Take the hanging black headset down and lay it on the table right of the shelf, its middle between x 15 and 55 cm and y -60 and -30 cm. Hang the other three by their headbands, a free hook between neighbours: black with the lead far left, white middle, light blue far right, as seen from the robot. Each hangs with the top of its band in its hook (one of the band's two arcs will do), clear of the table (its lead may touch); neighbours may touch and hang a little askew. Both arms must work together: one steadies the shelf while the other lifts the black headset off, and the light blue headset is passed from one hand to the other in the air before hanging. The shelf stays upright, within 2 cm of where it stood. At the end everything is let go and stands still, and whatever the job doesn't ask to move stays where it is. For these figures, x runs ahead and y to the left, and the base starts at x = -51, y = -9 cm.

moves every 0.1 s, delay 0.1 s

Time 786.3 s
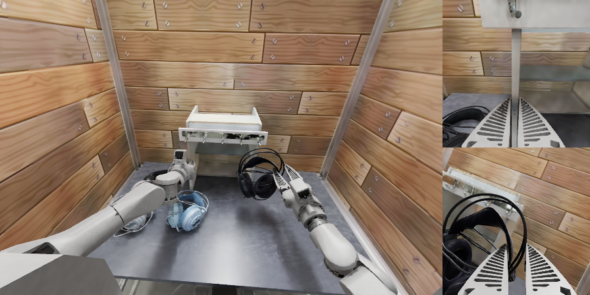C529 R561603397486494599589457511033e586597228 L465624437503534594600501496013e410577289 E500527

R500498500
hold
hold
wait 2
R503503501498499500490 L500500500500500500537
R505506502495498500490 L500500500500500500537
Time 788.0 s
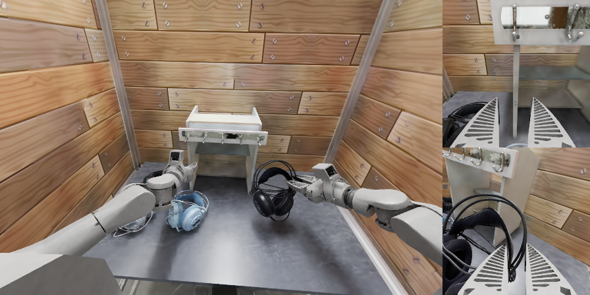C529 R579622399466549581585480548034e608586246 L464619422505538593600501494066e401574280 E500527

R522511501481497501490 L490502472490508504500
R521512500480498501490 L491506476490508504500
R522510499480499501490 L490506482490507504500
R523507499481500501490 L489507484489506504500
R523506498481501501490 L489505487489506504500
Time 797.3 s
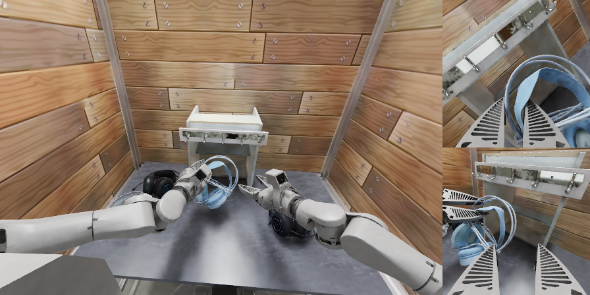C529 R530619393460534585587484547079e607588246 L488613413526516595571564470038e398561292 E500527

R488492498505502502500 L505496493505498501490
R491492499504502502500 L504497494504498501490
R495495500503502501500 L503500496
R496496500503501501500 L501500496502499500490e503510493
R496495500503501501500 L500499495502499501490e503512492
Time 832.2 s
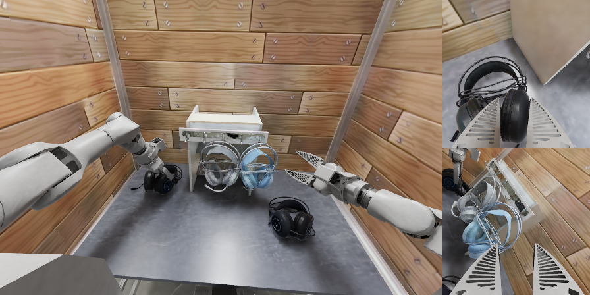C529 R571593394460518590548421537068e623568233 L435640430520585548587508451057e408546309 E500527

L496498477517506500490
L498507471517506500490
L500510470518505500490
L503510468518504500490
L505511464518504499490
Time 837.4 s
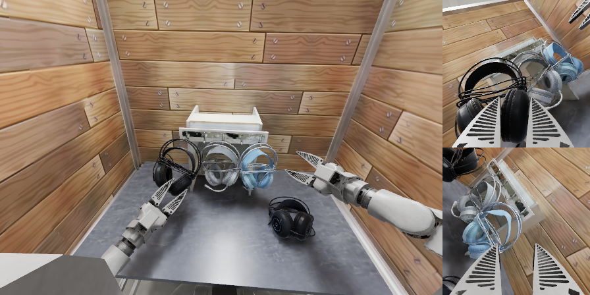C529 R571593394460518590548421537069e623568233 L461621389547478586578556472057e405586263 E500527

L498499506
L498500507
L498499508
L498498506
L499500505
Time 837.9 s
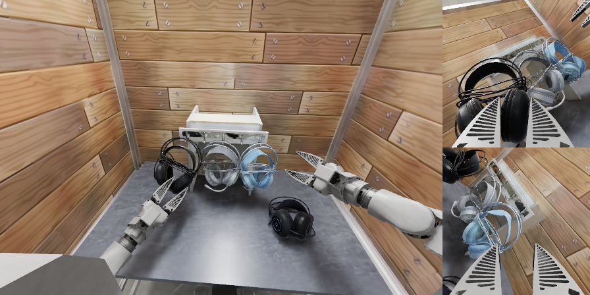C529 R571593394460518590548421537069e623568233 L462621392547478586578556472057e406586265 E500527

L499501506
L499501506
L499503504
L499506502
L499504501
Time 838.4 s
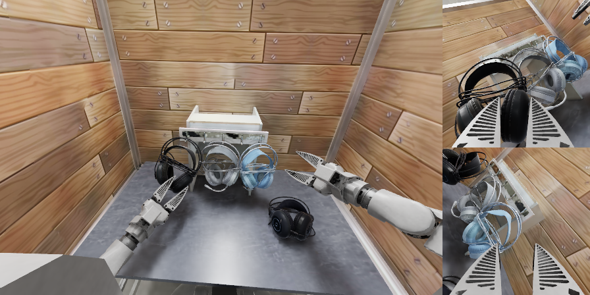C529 R571593394460518590548421537069e623568233 L462623394547478586578556472057e407586268 E500527

L499503502
L499505501
L499505501
L498504501
L500500500
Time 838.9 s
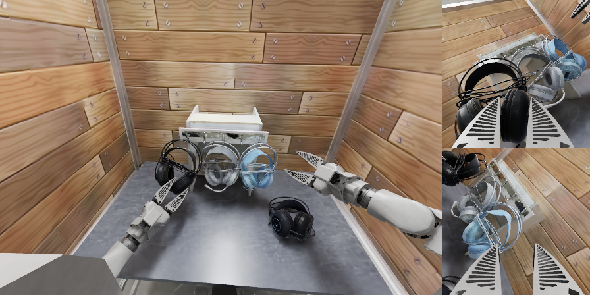C529 R571593394460518590548421537069e623568233 L462624394547477585578556472057e409587271 E500527

hold
hold
L496501501
L496500502
L497500501e502500505
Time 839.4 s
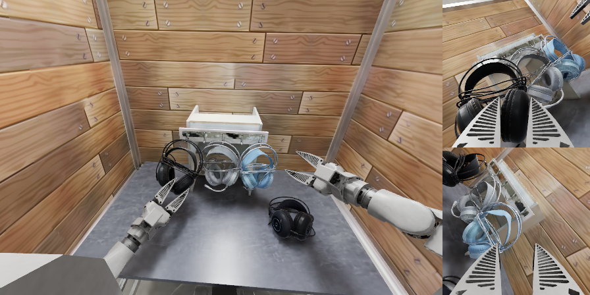C529 R571593394460518590548420537069e623568233 L463624394547477585578556472056e409587270 E500527

L498500501e502500505
Le503501504
L500501501500500500514e502500506
L500501500500501500514e502500506
L500500500500501500513
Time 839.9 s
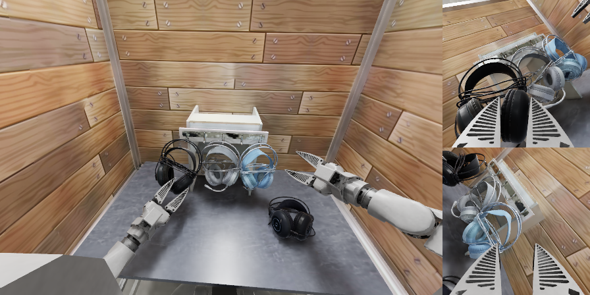C529 R571593394460518590548420537069e623568233 L462624394546477586578556472061e409587271 E500527

hold
hold
hold
hold
hold
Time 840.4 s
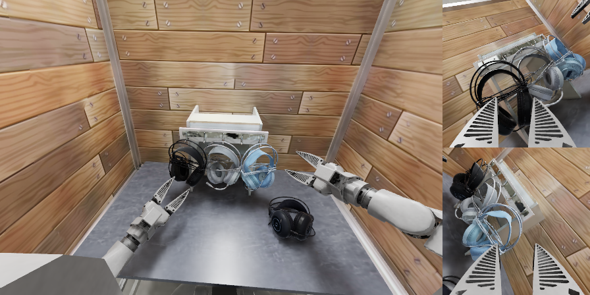C529 R571593394460518590548420537069e623568233 L462624394547477585578556472068e409586271 E500527

hold
L497502494
L494503488
L492506484
L493505484
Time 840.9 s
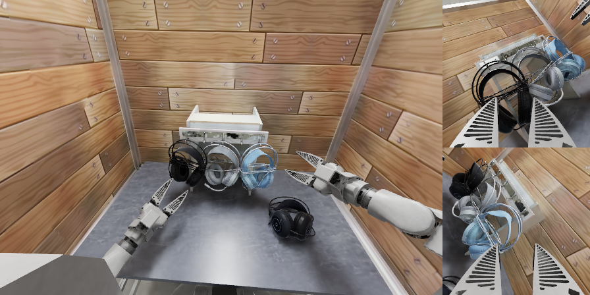C529 R571593394460518590548420537069e623568233 L460625392546477585579555472068e409586270 E500527

L494504486
L495503489
L496503492
L497502493
L496503493
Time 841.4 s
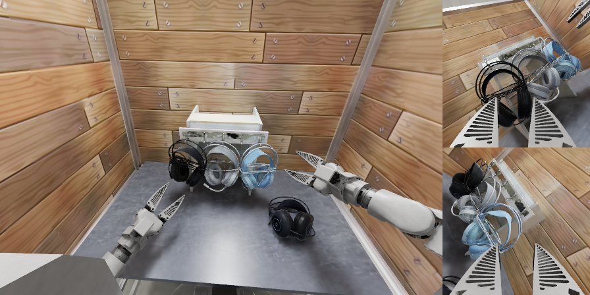C529 R571593394460518590548420537069e623568233 L457626387547477585579555472068e407586267 E500527

L497503492
L496502493
L496503494e496497502
L498502496e497497503
L498499500
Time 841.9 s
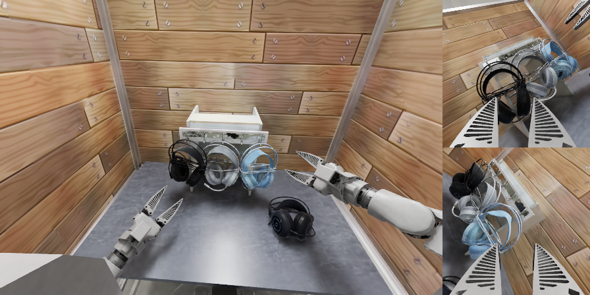C529 R571593394460518590548420537069e623568233 L456627383547477585578555472068e406586267 E500527

L499499501
hold
hold
hold
hold
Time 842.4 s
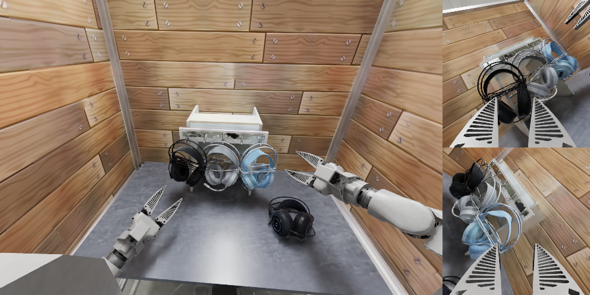C529 R571593394460518590548420537069e623568233 L456627384547477585578555472068e406585267 E500527

hold
hold
hold
hold
hold
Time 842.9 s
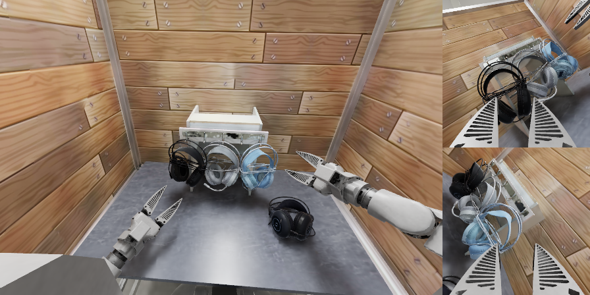C529 R571593394460518590548420537069e623568233 L456627384547477585578556472068e406585267 E500527

hold
hold
hold
hold
hold
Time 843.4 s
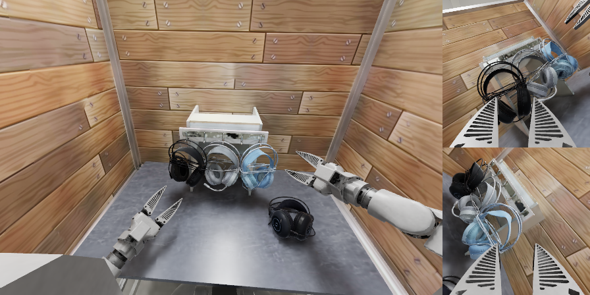C529 R571593394460518590548420537069e623568233 L456627384547477585578556472068e406585267 E500527

done
